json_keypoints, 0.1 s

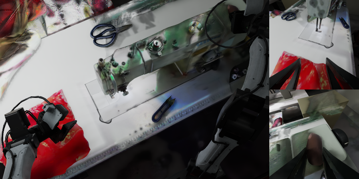R 405 -580 244, 76 -20 -62, -30 -95 -6, 37. L 373 86 91, 29 -76 -58, -93 -37 2, 60. Camera 35 -14 1053, 32 -15 -93, -43 -90 0
{"right": {"points": [314.5, -556.0, 318.4, 413.9, -552.9, 245.4, 396.6, -607.5, 242.1]}, "left": {"points": [338.0, 177.5, 160.7, 335.8, 71.6, 91.7, 409.7, 101.2, 89.9]}}

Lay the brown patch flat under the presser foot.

{"right": {"points": [317.8, -558.5, 340.6, 421.8, -561.7, 275.2, 406.5, -612.0, 274.5]}, "left": {"points": [338.0, 177.5, 160.7, 335.7, 71.6, 91.7, 409.8, 101.3, 89.9]}}
